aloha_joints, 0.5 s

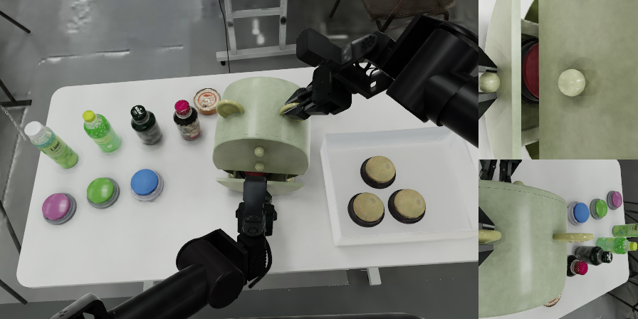R joints -74 -31 82 -65 -35 19 52, 568 -74 264, 8 65 -76, 99 -10 1, 13. L joints -26 15 -66 -72 53 6 46, 459 3 49, 77 -8 -64, -10 -99 0, 20. Camera 150 -1 909, 43 5 -90, 0 -100 -6
[-0.448, 0.262, -1.148, -1.262, 0.926, 0.097, 0.808, 0.19, -1.287, -0.549, 1.428, -1.141, -0.619, 0.329, 0.911, 0.13]

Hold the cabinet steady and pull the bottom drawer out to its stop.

[-0.308, 0.379, -1.201, -1.476, 0.879, 0.045, 0.915, 0.05, -1.287, -0.549, 1.428, -1.141, -0.619, 0.329, 0.911, 0.00]
